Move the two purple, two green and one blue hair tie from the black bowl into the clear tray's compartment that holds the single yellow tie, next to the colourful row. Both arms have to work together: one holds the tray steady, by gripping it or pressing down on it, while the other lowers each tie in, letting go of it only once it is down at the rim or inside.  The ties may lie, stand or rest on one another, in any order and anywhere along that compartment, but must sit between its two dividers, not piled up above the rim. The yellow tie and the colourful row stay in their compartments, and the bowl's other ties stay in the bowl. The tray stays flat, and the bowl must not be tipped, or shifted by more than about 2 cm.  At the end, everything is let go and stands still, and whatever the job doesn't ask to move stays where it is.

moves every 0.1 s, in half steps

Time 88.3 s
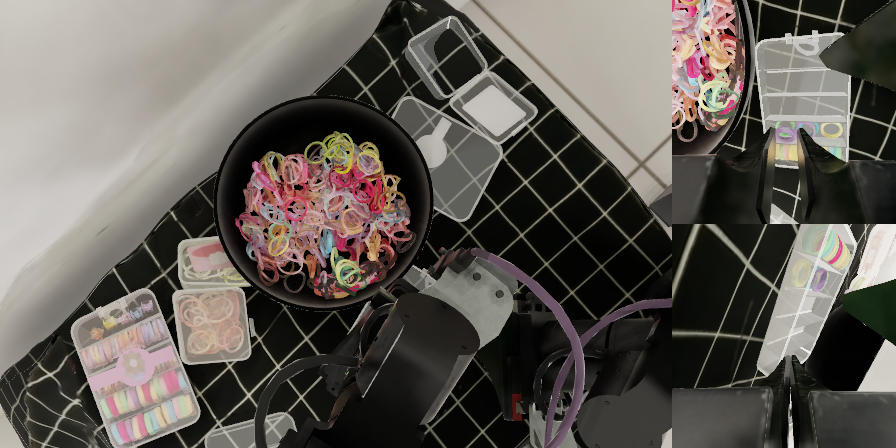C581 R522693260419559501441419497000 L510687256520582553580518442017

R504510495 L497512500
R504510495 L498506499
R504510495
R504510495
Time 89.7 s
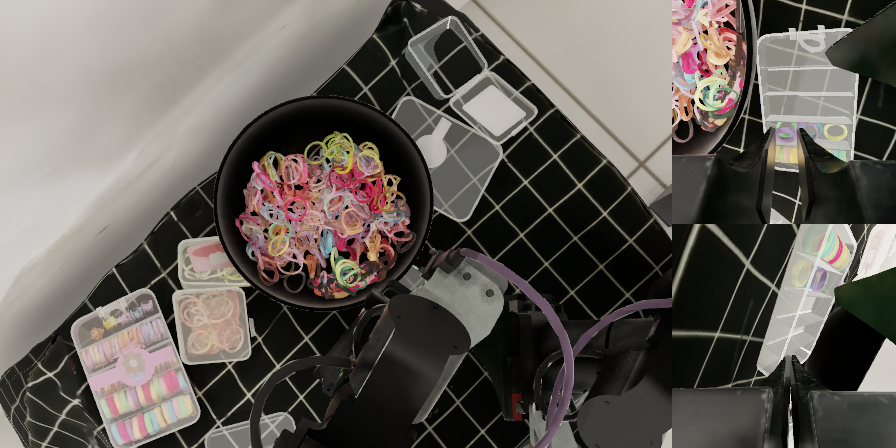C581 R522693260419559501441419497000 L509689256520582553581517443017

R504510495 L496500502
R504510495
R504510495
R504510495
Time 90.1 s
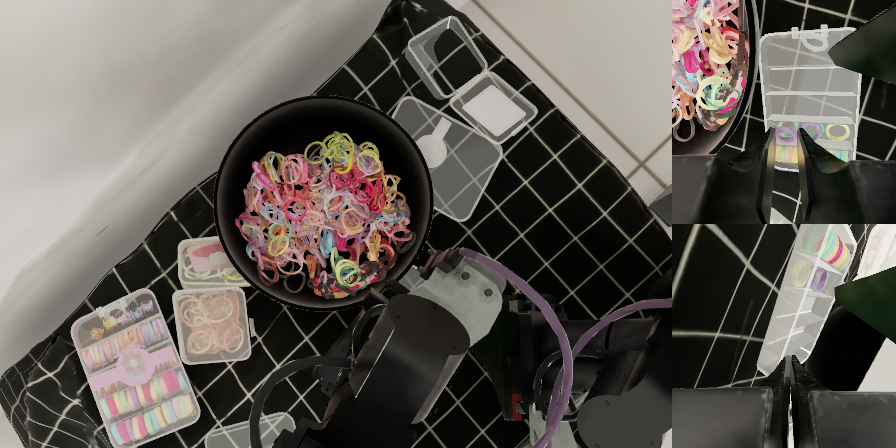C581 R522693260419559501441419497000 L509689256519582554581518444017

R504510495
R504510495
R504510495 L498506499497500500500
R504510495 L498512496
R504510495 L498514496496500502500
R504510495 L499514494
R504510495 L501514496496502502500
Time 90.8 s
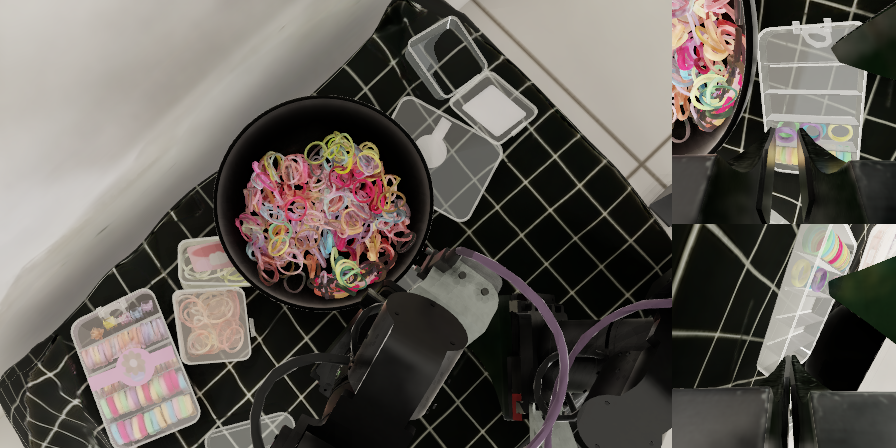C581 R522693260419559501441419497000 L508691256518583552581518444017

R504510495 L501510496
R504510495 L501508496
R504510495 L503506497
R504510495 L503506497
R504510495 L503506497
R504510495 L503506497
R504510495 L502506494
R504510495 L502504494
R504510495 L504504495
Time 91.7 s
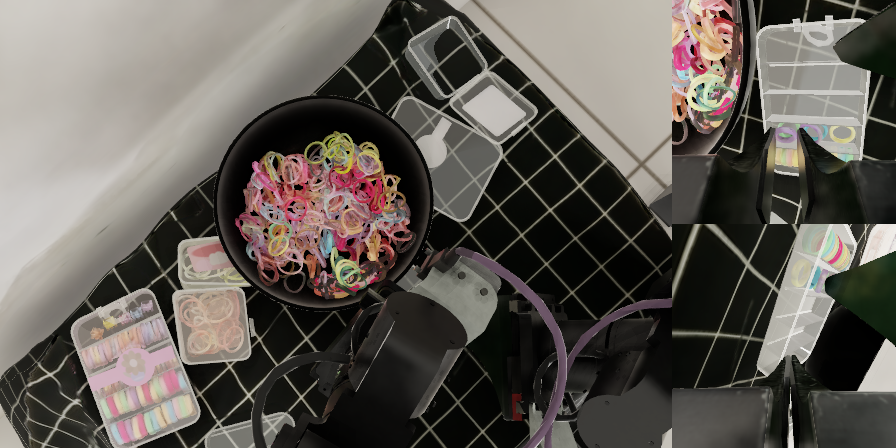C581 R522693260419559501441419497000 L508692256518583552580518444017

R504510495 L504504495
R504510495 L502504494
R504510495 L501504496
R504510495 L501504496
R504510495 L501504496
R504510495 L501504496
R504510495 L501504496
R504510495 L501502496
R504510495 L501502496
R504510495 L500502497
R504510495 L500502497
R504510495
R504510495 L501502496
R504510495
R504510495
R504510495
R504510495
R504510495
R504510495 L500502497497500500514
R504510495 L500502497497500500506
R504510495
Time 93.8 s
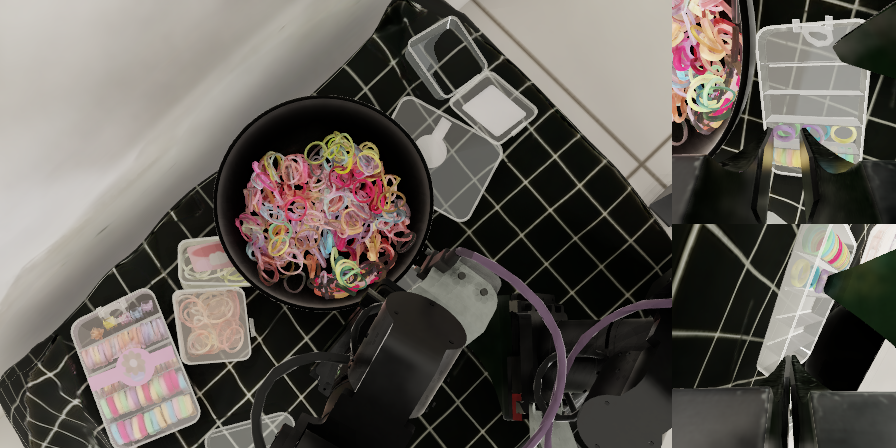C581 R522693260419559501441419497000 L508692256518583552580518443021

R504510495
R504510495
R504510495
R504510495 L500484503504500498500
R504510495 L504466508508500496500
R504510495 L507450511514500493500
R504510495 L507434514518500491500
R504510495 L510412513518492484500
R504510495 L516390516521482478500
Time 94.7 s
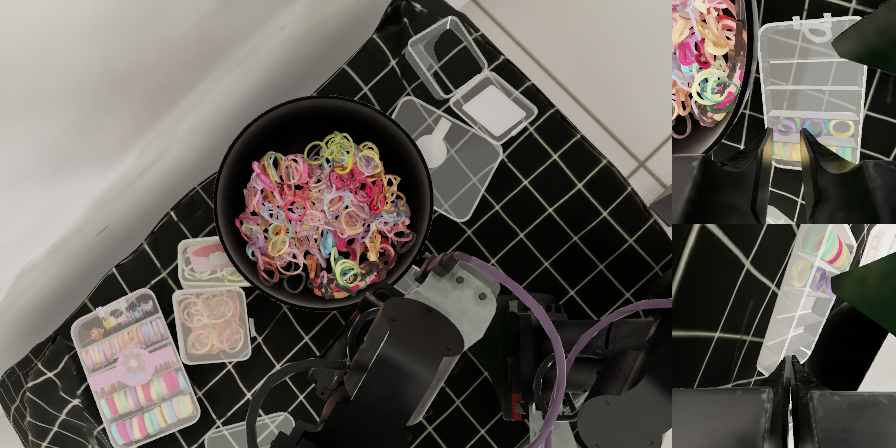C581 R522693260419559501441419497000 L508689255519582553581517444022

R504510495 L516388521514468473510
R504510495 L512396526509458471510
R504510495 L510408532503450468506
R504510495 L505416532500446469500
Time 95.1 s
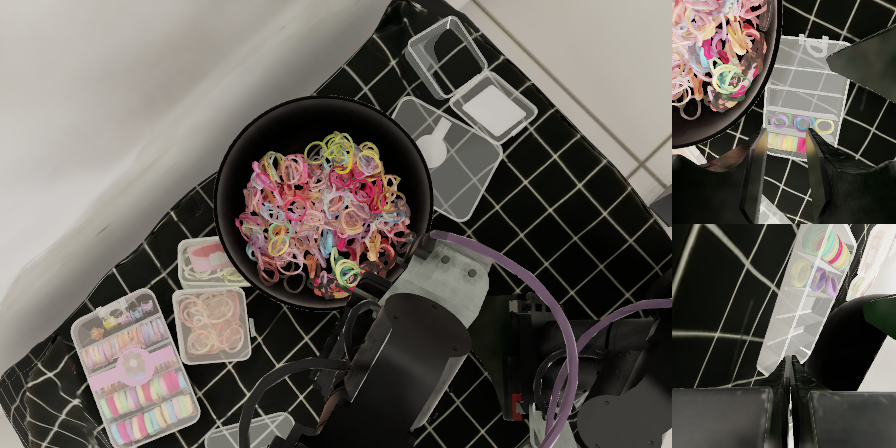C581 R522693260419559502441419497000 L510682256519582554591507458031

R504510495 L500424531497444472500
R504510495 L493432533494442472500
R504510495 L488442537492440475500
R504510495 L484454536489438478500
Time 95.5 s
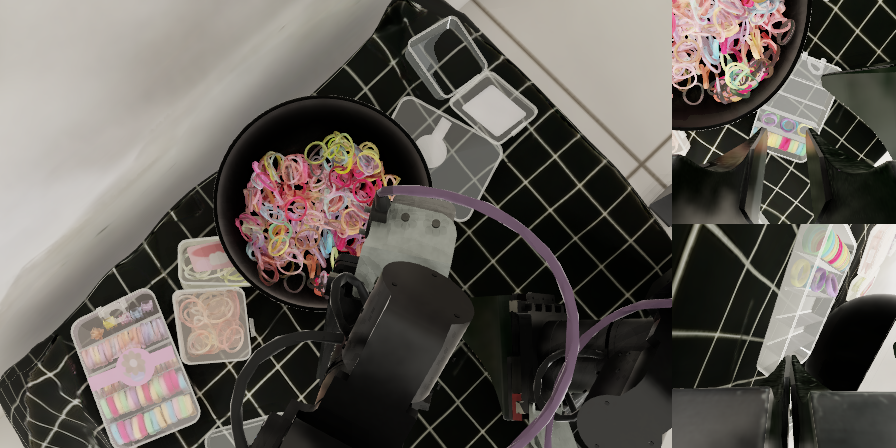C581 R522693260419559502441419497000 L510676259517583553598492481031

R504510495 L483462533488438480500
R504510495 L482462532488438483500
R504510495 L478462533490438484500
R504510495 L476462535491436485500
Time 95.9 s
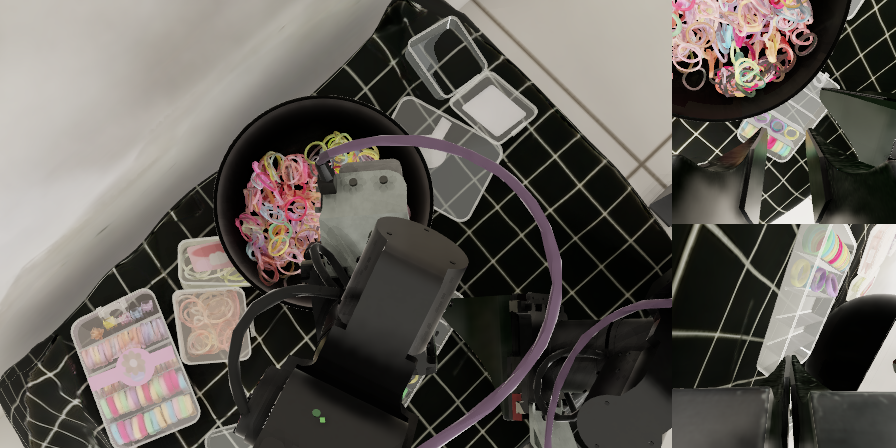C581 R522693260419559502441419497000 L509675261511588547598483508031

R504510495 L474464535491436485500
R504510495 L474464535490436487500
R504510495 L474466535492436488500
R504510495 L472466534493436489500
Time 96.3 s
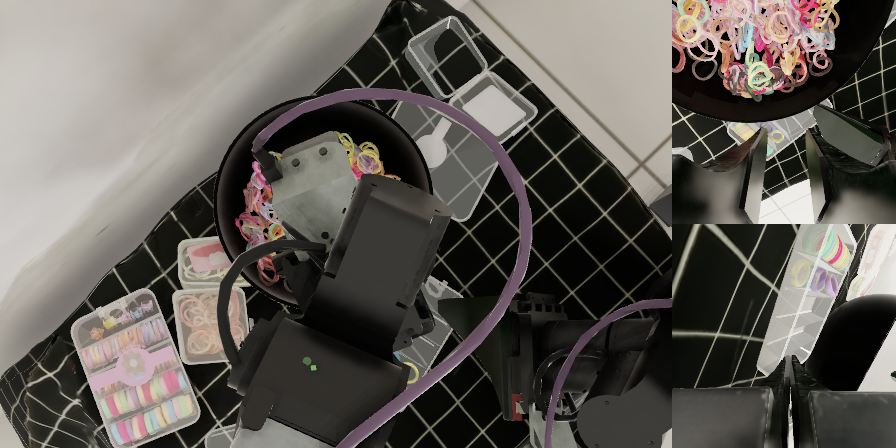C581 R522693260419559502441419497000 L508675264506591541591478536031

R504510495 L469470531492436491500
R504510495 L468470533491436492500
R504510495 L465470536492434494500
R504510495 L463472532493434496500
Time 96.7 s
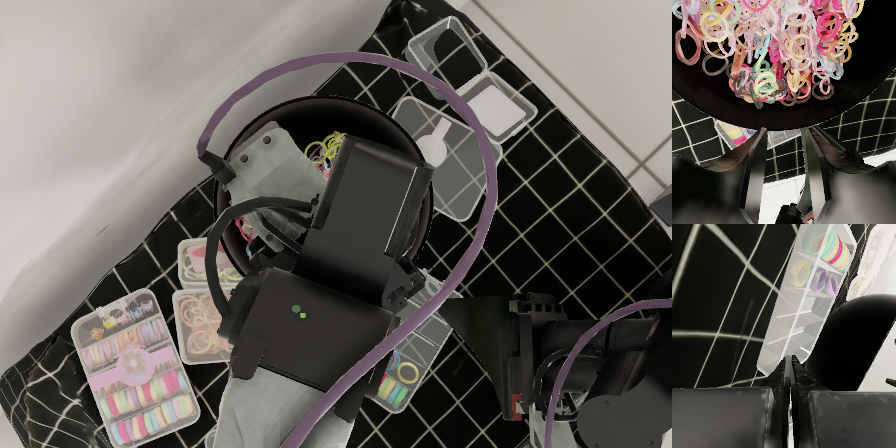C581 R522693260419559502441419497000 L505674268501594534576477561031

R504510495 L462474531493436496500
R504510495 L460476529491436498500
R504510495 L459476528493436499500
R504510495 L456478526492434501500
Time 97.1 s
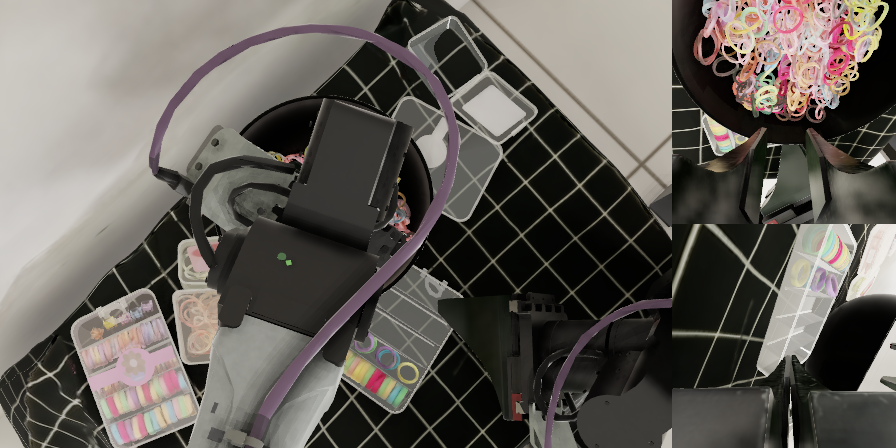C581 R522693260419559502441419497000 L502675272496596526555480581031

R504510495 L454478524493434502500
R504510495 L451480525492434504500
R504510495 L450482523493434505500
R504510495 L448484519492436506500
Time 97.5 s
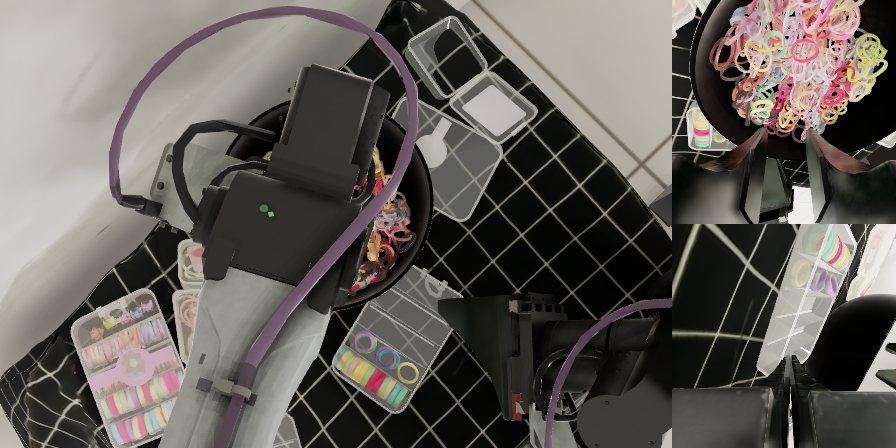C581 R522693260419559502441419497000 L498676275492598518529485595031

R504510495 L446486518491436508500
R504510495 L445486517491436511500
R504510495 L445488514491438511500
R504510495 L445490507491444514500
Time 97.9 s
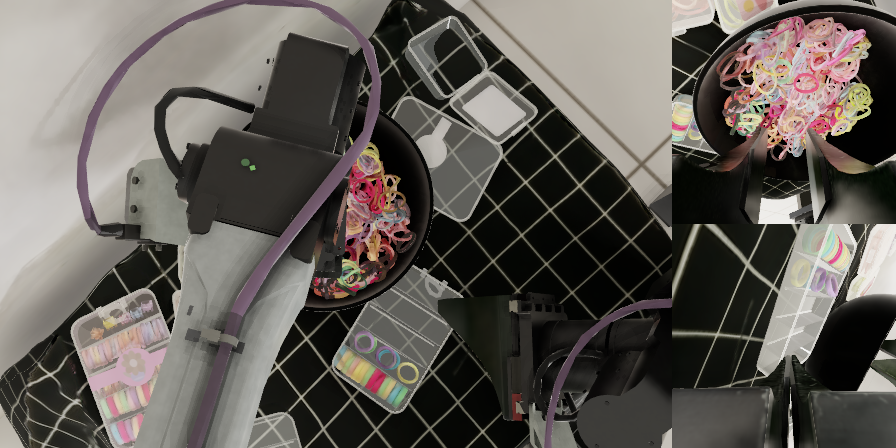C581 R522693260419559502441419497000 L494677278488599509501491600031

R504510495 L449488502493452512500
R504510495 L457484501495466512500
R504510495 L462484499497474513500
R504510495 L465486502497478513500
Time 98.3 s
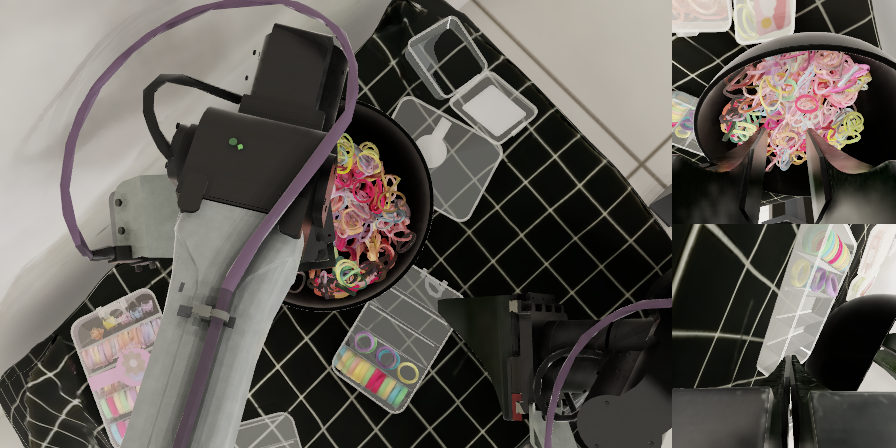C581 R522693260419559502441419497000 L491679278486599503486495599031

R504510495 L465490502497478513500
R504510495 L462492502495476512500
R504510495 L462490499497480513500
R504510495 L465484502498484512500
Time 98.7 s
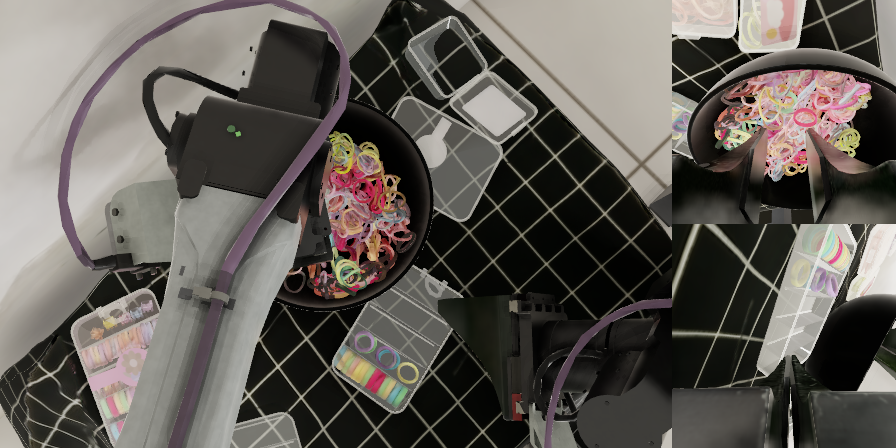C581 R522693260419559502441419497000 L489681278485599499478498598031

R504510495 L470478501500490513500
R504510495 L473476501501492511500
R504510495 L474478500501494511500
R504510495 L473478498501496511500
